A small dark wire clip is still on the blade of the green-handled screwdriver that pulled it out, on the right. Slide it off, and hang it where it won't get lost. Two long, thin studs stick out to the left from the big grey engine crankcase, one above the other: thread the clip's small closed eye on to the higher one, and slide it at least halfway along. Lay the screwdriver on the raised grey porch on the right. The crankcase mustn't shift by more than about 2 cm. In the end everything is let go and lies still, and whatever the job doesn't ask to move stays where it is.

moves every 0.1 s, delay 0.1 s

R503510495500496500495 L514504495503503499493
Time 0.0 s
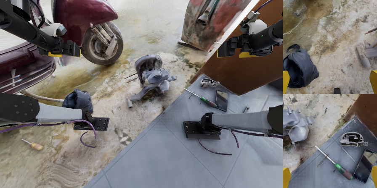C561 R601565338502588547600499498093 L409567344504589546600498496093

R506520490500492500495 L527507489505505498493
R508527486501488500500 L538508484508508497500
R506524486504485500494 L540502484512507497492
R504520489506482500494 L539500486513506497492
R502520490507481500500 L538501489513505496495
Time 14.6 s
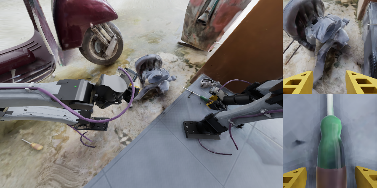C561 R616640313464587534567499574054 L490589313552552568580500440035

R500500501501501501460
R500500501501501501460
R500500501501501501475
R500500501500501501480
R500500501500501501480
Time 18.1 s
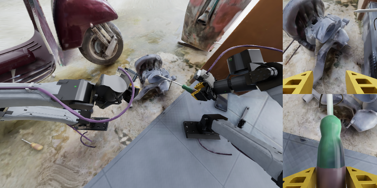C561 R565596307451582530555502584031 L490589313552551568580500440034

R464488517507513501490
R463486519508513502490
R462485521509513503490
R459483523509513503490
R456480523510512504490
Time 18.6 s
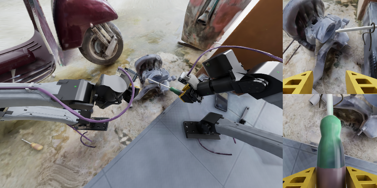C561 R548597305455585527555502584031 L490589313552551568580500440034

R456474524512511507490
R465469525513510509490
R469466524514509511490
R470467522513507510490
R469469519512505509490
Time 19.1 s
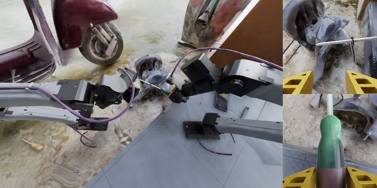C561 R537599305460588527558501581031 L490589313552551568580500440034

R471470518511505509490
R475470518511505510490
R477470518511504510490
R479471517511504509490
R478471516511503509490
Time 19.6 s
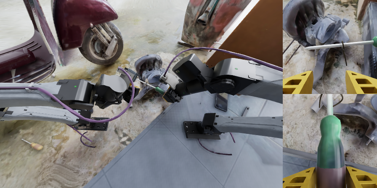C561 R530598306461587529559500580031 L490589313552551568580500440034

R478471516511503509490
R479471516511503510490
R482471516511503510490
R484471516511503510490
R486471516511503509490
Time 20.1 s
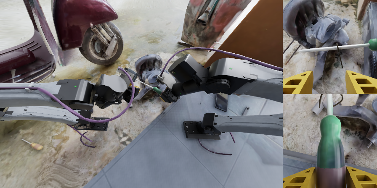C561 R527598306461587529560500580031 L490589313552551568580500440034

R486472515510503509490
R486472515510503509490
R487472515510502509490
R487472515510502509490
R487472515510502509490
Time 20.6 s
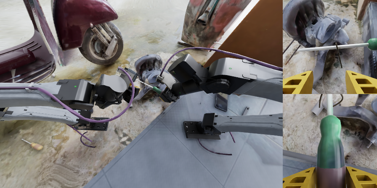C561 R527598306461587530560500580031 L490589313552551568580500440034

R487472515510502509490
R487473515510502509490
R487473515510502509490
R488476513509502508490
R491480511508502507490
R492481510507502506490
R492481509507501506490
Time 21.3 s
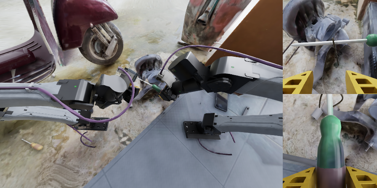C561 R525596308459585532561499580031 L490589313552551568580500440034

R491481509507501506490
R492481509507501506490
R492481509507501506490
R492482509507501506490
R492482509507501506490
R492481509507501506490
R492482509507501506490
R492482509507501506490
R492482509507501506490
R492482509507501506490
R494487506505501504490 L508510507500499498500
R497494502502500502490 L517521513500498496500
R501501499499500500490 L520527516499498495500
R502503499 L519529518499499496500
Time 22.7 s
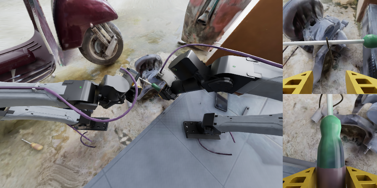C561 R524594308458584534561498579031 L493591315552550569581498441034

R502503498 L518520518499501495500
R502504498 L518514516500501495500
R502504498 L514512511500502496500
R502504498498500499490 L511512509500502498500
R503504498 L507512508
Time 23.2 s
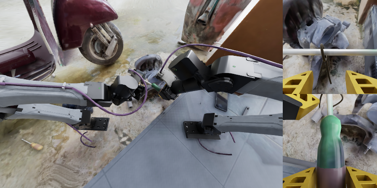C561 R524594308458584534561498579031 L499598321552549570582495443034

R503505498 L506512509
R503505497 L505512507
R503505497 L505512507
R503505497 L504511507
R503505497 L504510507
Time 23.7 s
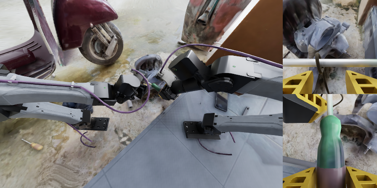C561 R524594308458584534561498579031 L502600324553548570581495442034

R503506497 L503509505
R503505497 L502507503
R503505497 L501506502
R503505497 L500505502
R503505497 L500506502
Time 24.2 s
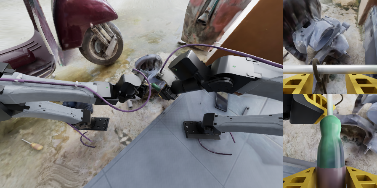C561 R524594308458584534561498579031 L503601325553548570581495442034

R503505497 L500506501
R503505498 L500506501
R503504498 L499506501
R502502499 L499506502
R501501498 L499506502
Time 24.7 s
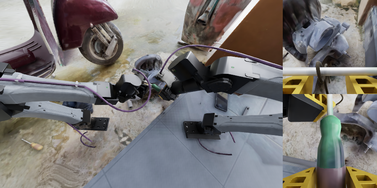C561 R525595308459585534561498579031 L503601325553548570581495442034

R501501499 L499506501
R501501499 L499506501
R502501499 L499506501
R501501499 L499506501
R501501499 L499506501
R501501499 L499506501
R501501499 L499507501
R501501499 L499506500
R501501499 L499505500
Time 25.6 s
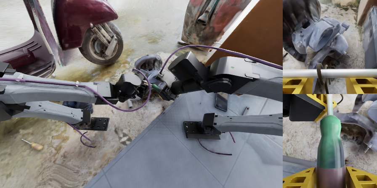C561 R525596308459585534561498579031 L503601325554548569581494442034

L498504499
L498504500
L498504500
L498504500
L498504500
L498504500
L498503500
L499502499
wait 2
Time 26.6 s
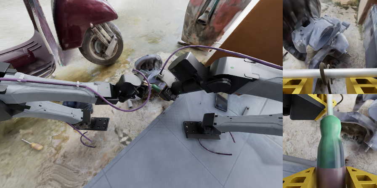C561 R525596308459585533561498579031 L503602325553549569581494441034

hold
L500500500500500500490
L500499500500500500490
L500499500500500500471
L500499500500500500476
L500499500500500500492
hold
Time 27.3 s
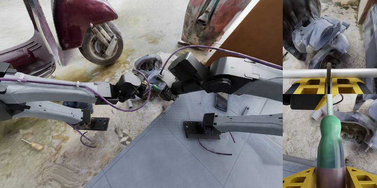C561 R525596308459585533561498579031 L503602325553549569581494441002

hold
hold
L496498503
L491498506
L484497512
L477496516
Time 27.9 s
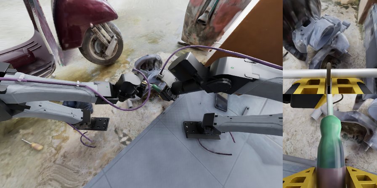C561 R526596308460585533561498579031 L502603327553549569581495441002

R499498500 L474494518
R498498500 L475493517
R499498500 L476492515501502498499
R499499501 L477493515501503498499
R499498501 L478493514501504498499
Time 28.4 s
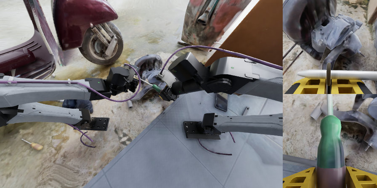C561 R526596308460585533562499579031 L491603335550550570583495444002

L479492514501504498499
R498499500 L480491514502504498499
L480491513502504498499
R507500497500501500490 L474492511502504498499
R516501493500505500490 L469492508501505498499
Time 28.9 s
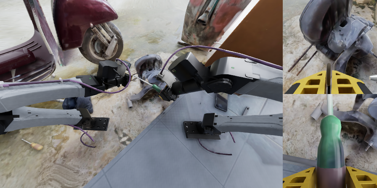C561 R526596308459585533562499579031 L479603343549551571584495446002

R522504494500512499490 L466497505501503497499
R526508496499520498490 L467502504500501498499
R527512501499526497490 L474513502499497498499
R529514504499529496490 L481517504499494497499
R530513506500531496490 L488516505500491496499
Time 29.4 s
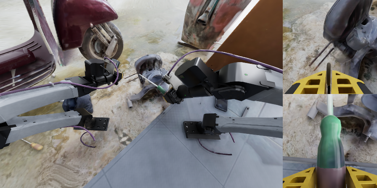C561 R532597305463585537573502569031 L464605348546550573586494450002

R530511507500532497490 L490512509502488494499
R531511507501533497490 L491510513503484493499
R532511506501533496490 L489512515503482493499
R533511506501533496490 L488511516504481493499
R534510506501533496490 L488509515504481493499
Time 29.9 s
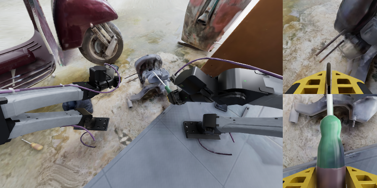C561 R540601305477586545592503540031 L459616349536552577592491463002

R535511506502533495490 L489508515505481493499
R536511505502532494490 L489508515505480492499
R536511505502531494490 L489509514505480492499
R537512505501531493490 L488509514505480492499
R537512505501532492490 L487508514505480492499
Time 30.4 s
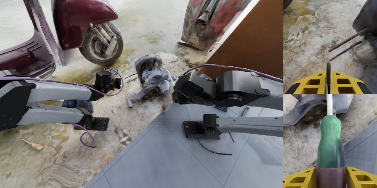C561 R548603306492587549600505509031 L455624352523552582597489480002

R538512504501532492490 L487508514505480492499
R539512504501532491490 L487509513505480493499
R541511504501532491490 L488511512505480493499
R541511503501532490490 L488511513505480493499
R541510502501531490490 L488510514505480493499
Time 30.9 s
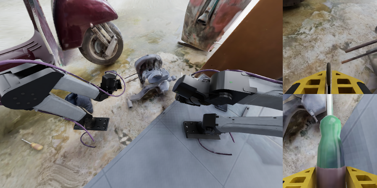C561 R557607306509588546595505470031 L450634356505552585599485503002

R541510501501530490490 L490510517506480493499
R541510501500530490490 L492510520506480492499
R542511500500530489490 L496513522507481493499
R541512499499529489490 L498515522507483493499
R541516497498528489490 L502515521506486494499
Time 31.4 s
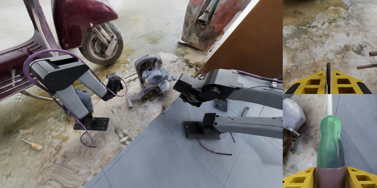C561 R566612307525589538578505437031 L447644360490553584596482522002

R541518496498528489490 L506514520506490495499
R536528495497524489490 L508509519506493496499
R529536496498520491490 L509507516506495497499
R522535497499515492490 L508504513505496498499
R515533499500510494490 L509500510505496498499
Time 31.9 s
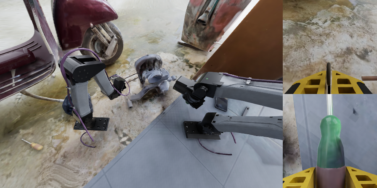C561 R576621306539589525556499417031 L448652365485552584593479529002

R510528501501505495490 L509498508504496499499
R508525501501503495490 L508497506503497499499
R509521500500502495490 L505498505503497500499
R509517500500502494490 L502500503501497500499
R510513498499501494490 L502501501501497501499
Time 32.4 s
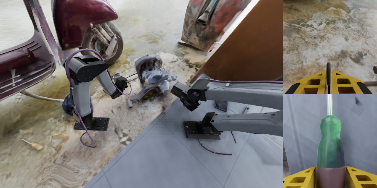C561 R577633307540589523550500413031 L452652368486550586593477529002

R511511497499501493490 L503501502501497501499
R512510496498501493490 L504501502501497501499
R513510495498501492490 L504501502500497501499
R513510495498501492490 L503502501500497501499
R513510495498501492490 L503502500499497502499
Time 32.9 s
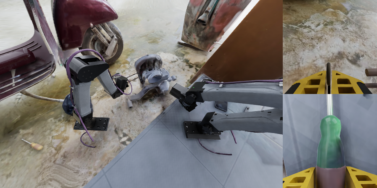C561 R576637307539589524550502413031 L453651369487548587593475528002

R513507495498501492490 L502503499499497502499
R513505494497501492490 L500503499499497503499
R512503494497501493490 L498503499499496502499
R512503493497501493490 L498503499499496502499
R512503493497501493490 L498503499499497502499
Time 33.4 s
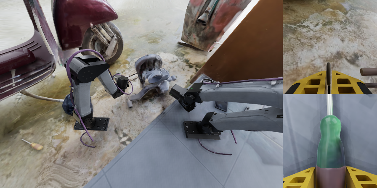C561 R577639308540588525549502413031 L454651369487548586593475528002

R513502493497501493490 L499503499499497502499
R513502493496500493490 L499503499499497502499
R513502492496500493490 L499503499499497502499
R513502492496500493490 L499502499500497502499
R513502492496500493490 L499502499500497502499
R513502492496500493490 L499502499500497502499
R513502492496500493490 L499502499500497502499
R513502492496500493490 L499502499500497502499
R513502492496500493490 L499502499500497502499
R512502493496500493490 L499502499499497502499
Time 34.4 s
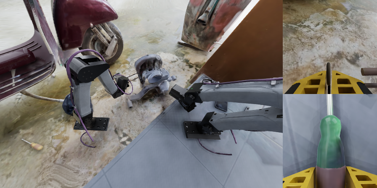C561 R577639308540588525549502413031 L454651369486549586592475529002

R510501494497500494490 L499503499499498502499
R508500495498500495490 L498503499
R507499495498500496490 L498503499
R507499496498500496490 L498503499
R506499496498500496490 L498503499
R506499496498500496490 L498503499
R506499496498500497490 L498503499
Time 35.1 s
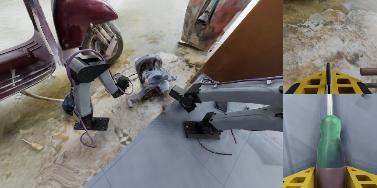C561 R578640307542587524549500413031 L454651369485549586592475530002

R506498496498500497490 L498502499
R506498496498500497490 L499502500
R506498496498500497490 L499502500
R506498496498500497490
R506498496498500497490 L499502499
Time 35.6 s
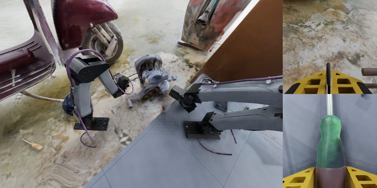C561 R578640307543587523549499413031 L454651369485549586592476530002

R505498496498500497490
R505499497 L499502499
R503499499 L499502499
R502499499
R502499499
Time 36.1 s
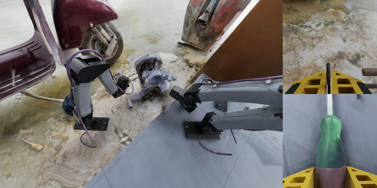C561 R579640306544587522549498413031 L454651369484549586592476530002

R502499499
hold
hold
hold
R499501502501500500514 L502500501
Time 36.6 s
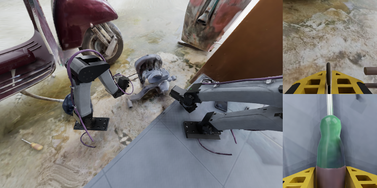C561 R579640306544587522549497413031 L454651369484549586592477531002

R496502504502500502500 L504500502
R495502504502500502500 L504499502
R496502504502500502500 L504499502
R496502504502500502500 L504500502
R496502504502499502513 L505500503
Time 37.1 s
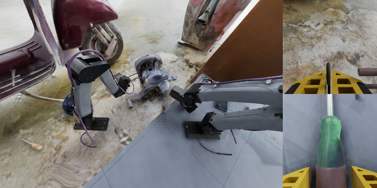C561 R579640306544587522549497413043 L455651370484549586592477531002

R496502504502500502513 L506500503
R495499504502500502506 L505500502
R495496505502500502500 L504501502
R495494505502500502500 L503501501
R495492505502499502500 L503501501
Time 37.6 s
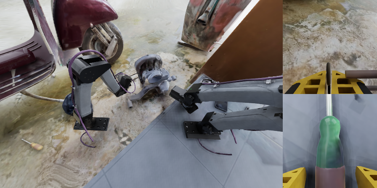C561 R580640306545587521549497413055 L458651371484549586592476531002

R495489505502500503500 L503500501
R494488506503500503500 L503500501
R493487506503500503500 L503500501
R493486506502499502500 L502500500
R493487506502499502500 L502500500
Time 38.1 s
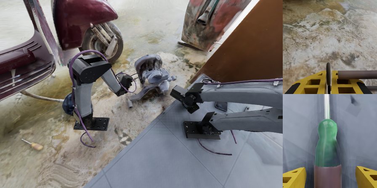C561 R580638305545587521548497413055 L459651371484549586592476531002

R493486507502500502500
R494486506502500502500 L501500501
R493487506503499503500
R494490506503499503500
R494492506502499502500
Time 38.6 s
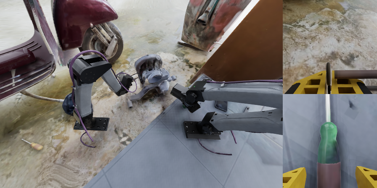C561 R580635306545587521548497413055 L460651372484549586592477531002

R494494506
R493494506502499502500
R493495507502499502500
R493495507502499502500
R492495507503499503500
R492495507503499503500
R493495507503499503500
R493495507503500503500
R493495507503500503500
R492495507503499503500
R493495507503499503500
R493495507503499503500
R493495507503499503500
R493495507502499502500
R493495507502499502500
R493495506502499502500
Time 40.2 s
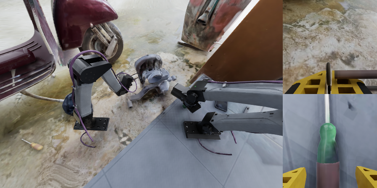C561 R580634306544587522548497413055 L460651372484549586592477531002

R494496505
R495496505
R495496505
R495496505
R494496505
R495496505
R495496505
R495494505 L502499500
R495491505 L505498501
R495489505 L506498502
R495488504 L506498501
R496488504 L504498500
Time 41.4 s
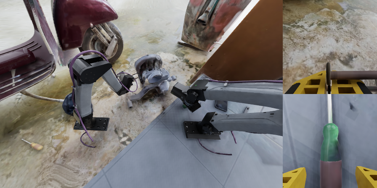C561 R579632306544587522549498413055 L461650372484549586592477531002

R496488503 L503499500
R496488503 L504498500
R496487503 L505498501
R496487504 L505498501
R496487504 L504498501
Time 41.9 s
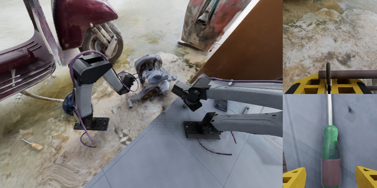C561 R579629306544587522549498413055 L463650373484549586592477531002

R496488503 L504499501
R497488503 L504499500
R497488503 L505499501
R496487503 L506500502
R496487503 L507500502
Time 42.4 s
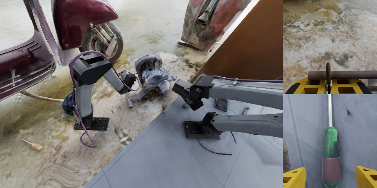C561 R579626306544587522549498413055 L465649373484549586592477531002

R496488503 L508499502
R497490503 L506499502
R497490503 L506499502
R496490503 L506499502
R496490504 L506499502
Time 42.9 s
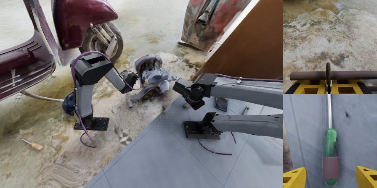C561 R579624306544587522549497413055 L468649375484549586592477530002

R496490504 L506498502
R496489503 L506498502
R496489503 L505499502
R496489503 L506499502
R496490503 L506499502
